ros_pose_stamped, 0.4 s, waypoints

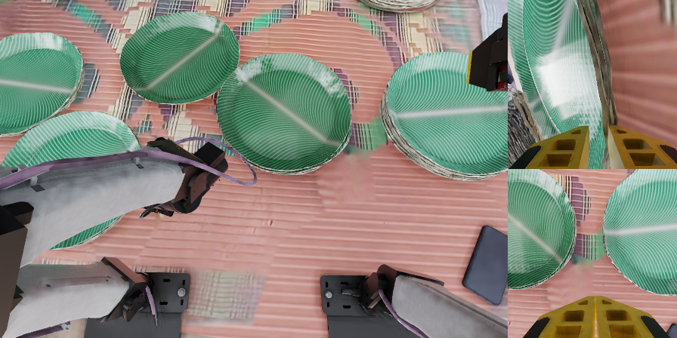R 279 -274 308, 48 0 -88, 1 -100 1, 0. L 196 251 48, 22 76 -61, -17 -59 -79, 12. Camera 57 -7 557, 35 2 -94, 1 -100 -2
right_pose: {position: {x: 0.2786, y: -0.2745, z: 0.3078}, orientation: {x: 0.969, y: 0.008, z: 0.249, w: 0.003}}
right_gripper: {position: 0.0000}
left_pose: {position: {x: 0.1957, y: 0.2513, z: 0.0483}, orientation: {x: -0.889, y: 0.123, z: -0.061, w: 0.436}}
left_gripper: {position: 0.0123}

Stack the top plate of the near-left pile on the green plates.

right_pose: {position: {x: 0.2784, y: -0.2745, z: 0.3076}, orientation: {x: 0.968, y: 0.006, z: 0.249, w: 0.004}}
left_pose: {position: {x: 0.1947, y: 0.2519, z: 0.0477}, orientation: {x: -0.890, y: 0.126, z: -0.061, w: 0.433}}
left_gripper: {position: 0.0031}
